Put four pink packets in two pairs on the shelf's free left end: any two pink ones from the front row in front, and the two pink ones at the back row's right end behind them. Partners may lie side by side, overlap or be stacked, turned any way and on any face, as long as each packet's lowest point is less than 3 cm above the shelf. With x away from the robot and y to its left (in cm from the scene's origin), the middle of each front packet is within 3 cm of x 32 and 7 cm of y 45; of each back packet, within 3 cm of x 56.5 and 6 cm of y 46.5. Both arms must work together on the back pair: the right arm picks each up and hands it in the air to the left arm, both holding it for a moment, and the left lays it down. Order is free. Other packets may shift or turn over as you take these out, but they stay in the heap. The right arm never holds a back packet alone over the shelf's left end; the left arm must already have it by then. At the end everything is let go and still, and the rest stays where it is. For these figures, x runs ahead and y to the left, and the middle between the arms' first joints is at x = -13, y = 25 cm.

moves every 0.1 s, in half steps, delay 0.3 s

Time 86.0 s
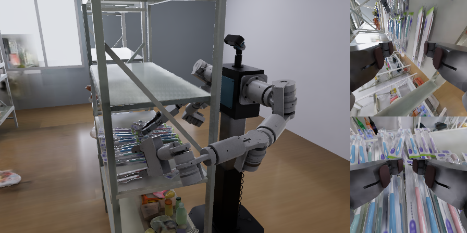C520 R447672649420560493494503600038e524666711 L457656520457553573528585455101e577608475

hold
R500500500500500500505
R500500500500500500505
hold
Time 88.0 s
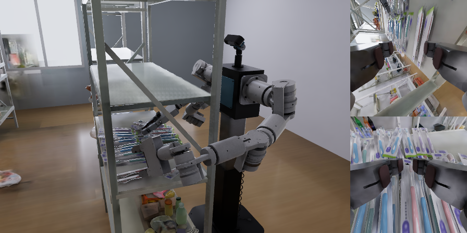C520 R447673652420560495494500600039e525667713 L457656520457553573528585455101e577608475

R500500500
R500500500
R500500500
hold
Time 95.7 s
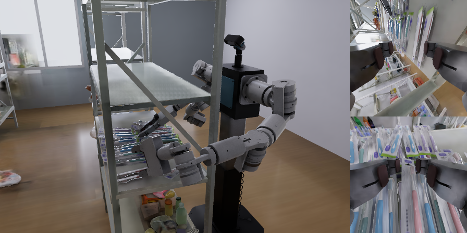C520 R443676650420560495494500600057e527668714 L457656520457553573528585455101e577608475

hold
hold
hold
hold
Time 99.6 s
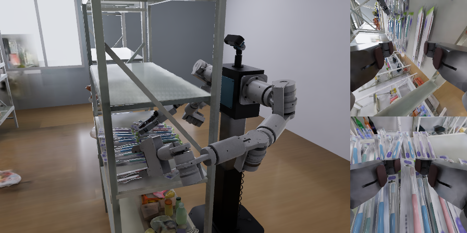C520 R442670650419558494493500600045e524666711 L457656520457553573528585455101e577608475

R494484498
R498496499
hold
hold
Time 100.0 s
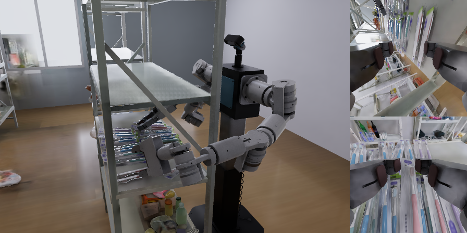C520 R440663650417556493491499600045e523664708 L457656520457553573528585455101e577608475

hold
hold
hold
hold
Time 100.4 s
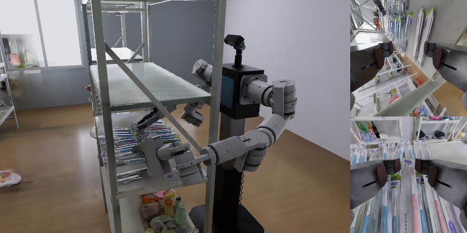C520 R440663650417556493491499600045e522664708 L457656520457553573528585455101e577608475

hold
hold
hold
hold
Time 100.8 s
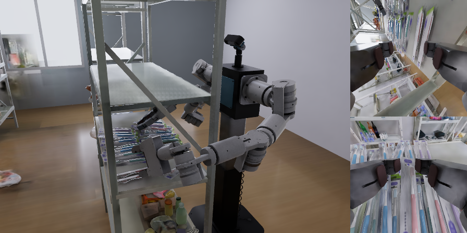C520 R440663650417556493491499600045e522664708 L457656520457553573528585455101e577608475

hold
hold
hold
hold
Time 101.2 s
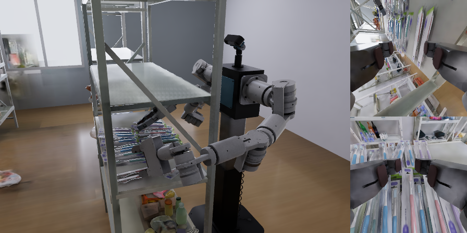C520 R440663650417556493491499600045e522664708 L457656520457553573528585455101e577608475

R509516505493506495500
R517532511486514491500
R516538508488512491500
R513540505489508494500
R508526503494504498491
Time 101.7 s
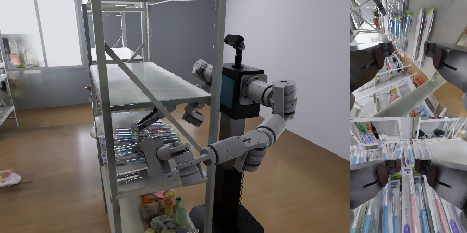C520 R441664650418557494495503600045e524665708 L457656520457553573528585455101e577608475

R504512501500502500491
R502504501
hold
hold
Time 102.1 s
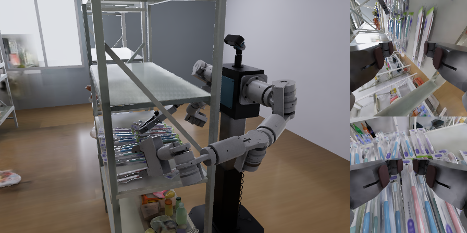C520 R444671651420560495500509600036e528668710 L457656520457553573528585455101e577608475

hold
hold
hold
R500502500
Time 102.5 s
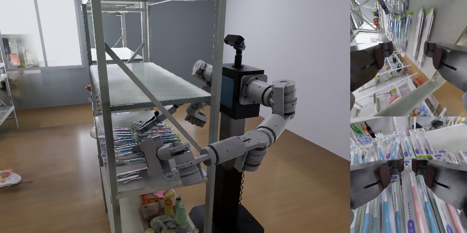C520 R443671651420560495501509600033e529668710 L457656520457553573528585455101e577608475

R499506502
R500506500
R500506500
R500504500
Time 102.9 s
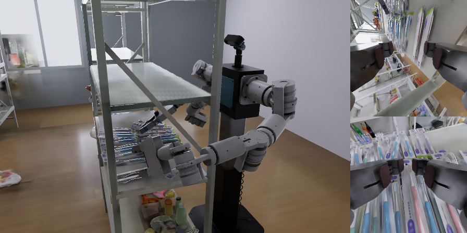C520 R444671651420560495501509600035e529668710 L457656520457553573528585455101e577608475

R500504500
R500504500
R499506502
R499506502
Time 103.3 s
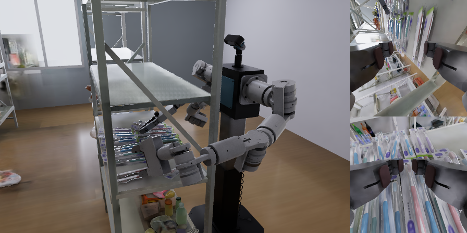C520 R444672651420560495501509600035e529668711 L457656520457553573528585455101e577608475

R502506501e492498505
R502506501e492498505
hold
R500504500
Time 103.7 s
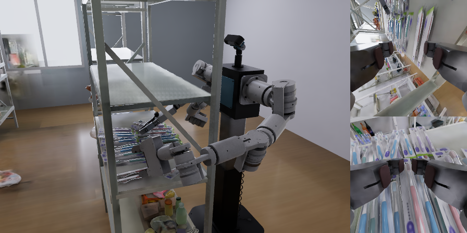C520 R444674651420560495501509600033e529668711 L457656520457553573528585455101e577608475

R500504500
R500506500
R500506500
R500504500
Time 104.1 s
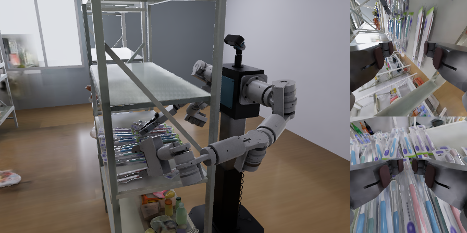C520 R444674652420560495501509600036e529668713 L457656520457553573528585455101e577608475

R500506500
R500506500
R500504500
R500504500
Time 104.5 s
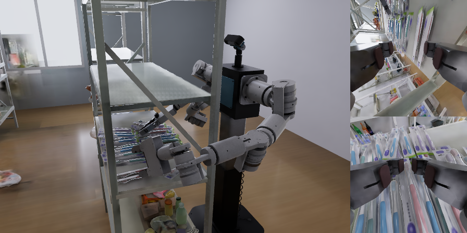C520 R443675651420559495501509600034e529669713 L457656520457553573528585455101e577608475

R500500500
hold
hold
R500498500
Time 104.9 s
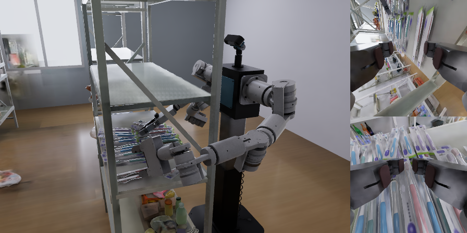C520 R443675651420559495501510600035e529669714 L457656520457553573528585455101e577608475

R500496500
R501496498
hold
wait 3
R500496500506496500500
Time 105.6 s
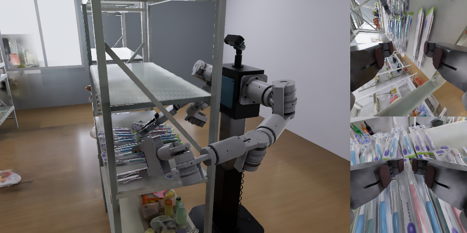C520 R444675651420559495501509600034e528669713 L457656520457553573528585455101e577608475

R500490500513492500500
R500492494511492500500
R500498487508494501500
R501500492
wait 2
